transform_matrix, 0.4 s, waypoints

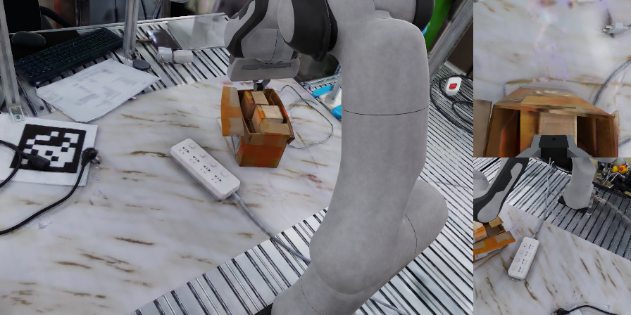R 565 -273 158, -3 -10 -100, -32 -94 10, 0. Camera -90 470 815, 47 -54 -69, -56 -79 24
matrix: 0.947 -0.319 -0.027 0.565 -0.320 -0.942 -0.096 -0.273 0.005 0.100 -0.995 0.158; gripper: 0.000

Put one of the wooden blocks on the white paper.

matrix: 0.948 -0.318 -0.031 0.560 -0.319 -0.942 -0.100 -0.272 0.002 0.105 -0.994 0.154
